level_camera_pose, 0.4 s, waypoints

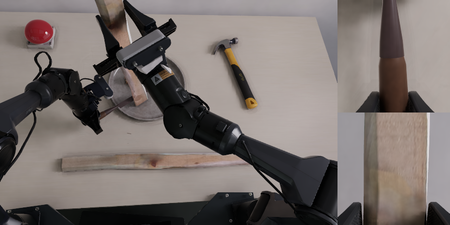R -60 408 354, -59 -21 78, 81 -12 57, 49. L -153 802 298, 17 98 -5, 56 -14 -82, 21. Camera 854, 9 92 38, 100 -9 0
R485602338441479578581488557049 L462700325517598495556486418021

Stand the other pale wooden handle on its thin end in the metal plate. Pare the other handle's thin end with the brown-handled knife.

R483606339439484578580487559008 L449696339516599501566490426000
